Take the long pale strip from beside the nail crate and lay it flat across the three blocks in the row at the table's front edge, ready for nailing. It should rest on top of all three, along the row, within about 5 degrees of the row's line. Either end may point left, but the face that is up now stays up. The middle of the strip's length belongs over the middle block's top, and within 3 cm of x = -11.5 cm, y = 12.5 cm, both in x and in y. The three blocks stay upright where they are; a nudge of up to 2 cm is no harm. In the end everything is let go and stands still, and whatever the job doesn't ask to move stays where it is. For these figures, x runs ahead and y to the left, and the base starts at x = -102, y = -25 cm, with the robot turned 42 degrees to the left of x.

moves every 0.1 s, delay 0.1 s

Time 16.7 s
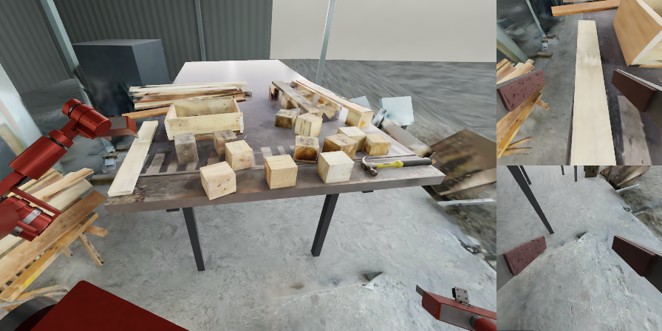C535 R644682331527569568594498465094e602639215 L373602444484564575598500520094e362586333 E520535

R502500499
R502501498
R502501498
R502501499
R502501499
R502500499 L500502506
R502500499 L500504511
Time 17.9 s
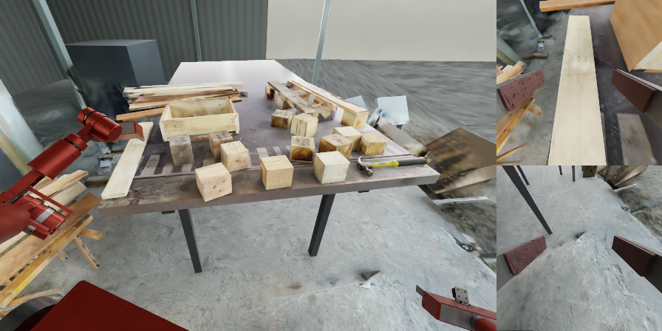C535 R644682331527569568594498465094e603639215 L373613454485564575598500520094e367588336 E520535

R502500499 L500517501
R502500498 L500512500
R502501498 L500509500
R502501499 L500504500
R502500499
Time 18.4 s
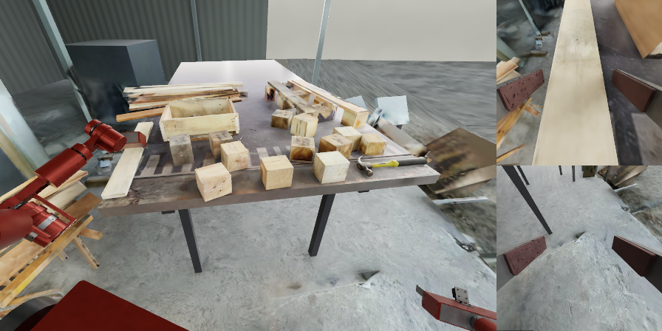C535 R644682331527569568594498465094e603639215 L374621454485565574598501519094e368592335 E520535

R502500499
R502501498
R502501498
R502501499
R502500499
R502500499
R502501499
R502501498
R502500498
R502501499
R502501499
R502500499 L500500500501500500460
R502500498 L500500500500500500460
R502501498 L500501500500500500460
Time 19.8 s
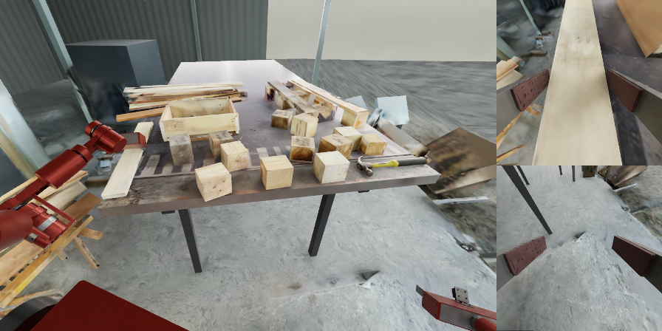C535 R644682331527569568594498465094e603639215 L373622454485565574598500519075e368592335 E520535

R502501499 L500499500500500500460
R502501499 L500500500500500500460
R502501498 L500500500500500500460
R502500499 L500495500
R502500499 L500489500
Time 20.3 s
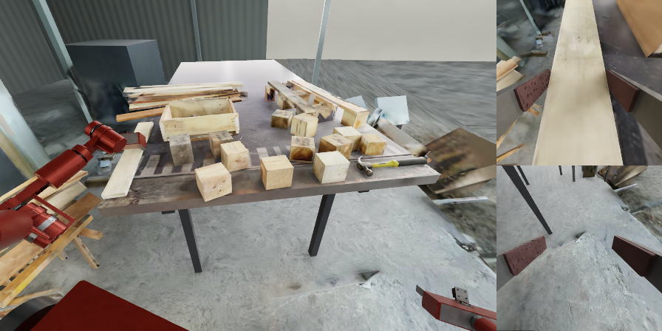C535 R644682331527569568594498465094e603639215 L373622454485565574598500519073e368591335 E520535

R502501499 L500475500
R502501498 L500464500
R502500498 L500450500
R502501499 L501441500
R502501499 L503438500
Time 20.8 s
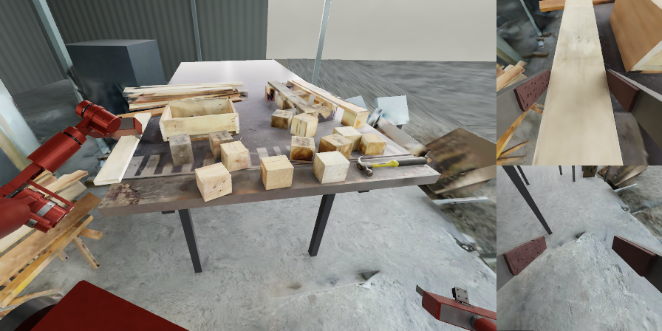C535 R644682331527569568594498465094e603639215 L373604453485566573598501519073e369583339 E520535

R502501498 L505440500501501500490
R502500498 L522458501501506500490
R502500499 L540476502501511499490
R502501499 L554490502500515499490
R502501499 L562496501500516500490
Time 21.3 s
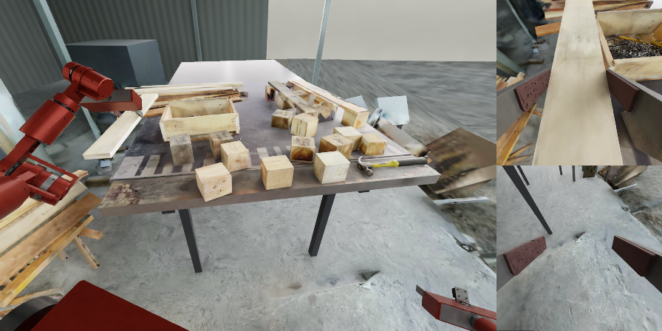C535 R644682331527569568594498465094e603639215 L385583454494566575600500508073e373571344 E520535

R502500499 L565498498500517500490
R502501498 L565499497500518500490
R502501498 L564499494501517500490
R502500499 L565498491501517499490e522506507
R502501499 L564499489500517500490e524505507
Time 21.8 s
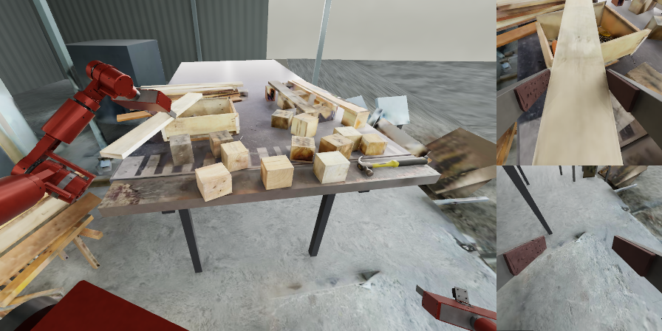C535 R644682331527569568594498465094e603639215 L421582451519566573597501475073e382572348 E520535

R502501499 L564499487500517500490
R502500499 L563498484500518500490
R502501498 L562498482500518499490
R502501498 L562499479500518499490
R502501499 L561499477500518500490
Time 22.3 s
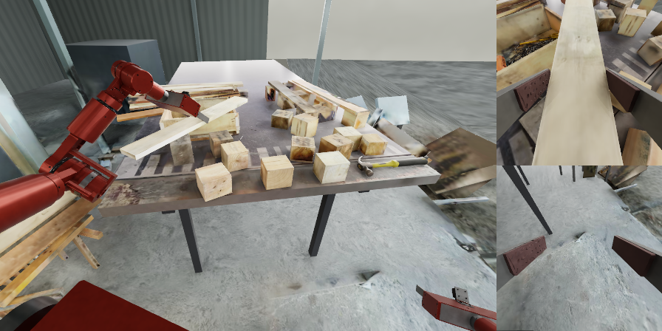C535 R644682331527569568594498465094e603639215 L455582443542566562583500444073e394573350 E520535

R502500499 L560498475500518500490e528502503
R502500498 L559498473500518499490e529502503
R502501498 L558499469500519499490
R502501499 L556498467500519500490
R502501499 L554501465500519500490
